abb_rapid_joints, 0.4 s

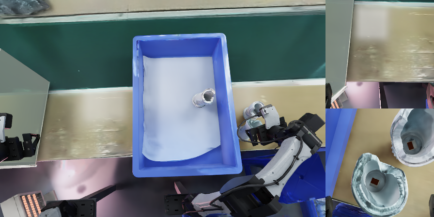R joints -54 113 99 -70 -22 -69, 290 -537 143, 37 13 -92, 30 -95 -1, 97. L joints 13 77 98 -85 6 10, 270 294 315, 46 -1 -89, 2 -100 2, 98. Camera 179 -148 965, 25 -1 -97, -5 -100 0
T_ROB_R: MoveAbsJ [-53.5,113.0,99.5,-69.5,-21.9,-69.3], vmax, fine, tool0;
T_ROB_R: g_MoveTo 97.2;
T_ROB_L: MoveAbsJ [13.1,76.7,98.3,-85.0,6.4,10.4], vmax, fine, tool0;
T_ROB_L: g_MoveTo 98.2;

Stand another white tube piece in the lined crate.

T_ROB_R: MoveAbsJ [-52.5,113.0,89.7,-59.0,-21.5,-68.3], vmax, fine, tool0;
T_ROB_R: g_MoveTo 98.2;
